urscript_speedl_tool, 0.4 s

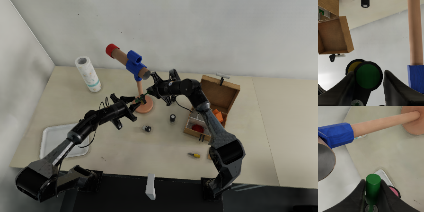R -32 700 466, -69 64 34, 45 74 -49, 15. L -104 730 421, 67 41 62, -68 0 73, 35. Camera 1021, 1 88 48, 100 -1 0

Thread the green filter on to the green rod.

speedl(in_tool([0.000, 0.000, 0.000, 0.00, 0.00, 0.00]), a=5) # right
rq_move(255) # right
speedl(in_tool([-0.005, 0.000, 0.011, 0.01, 0.00, 0.00]), a=5) # left
rq_move(129) # left
